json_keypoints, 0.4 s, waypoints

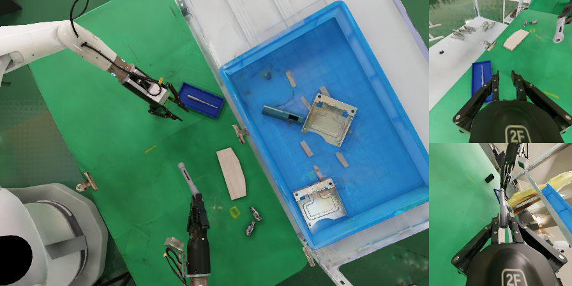R 402 -105 118, 35 90 -25, 57 0 82, 20. L 469 174 83, 42 -67 -61, -84 -54 1, 32. Camera 500 -25 1256, 3 5 -100, 91 -41 0
{"right": {"points": [359.3, -212.9, 147.7, 390.3, -104.9, 101.3, 413.3, -104.8, 134.1]}, "left": {"points": [418.6, 254.5, 155.4, 447.4, 159.7, 82.9, 491.3, 187.6, 82.5]}}

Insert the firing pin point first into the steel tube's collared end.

{"right": {"points": [359.2, -212.9, 147.6, 396.0, -104.9, 109.3, 407.4, -104.8, 125.7]}, "left": {"points": [454.5, 311.4, 116.1, 501.7, 225.1, 43.4, 536.5, 257.3, 43.2]}}
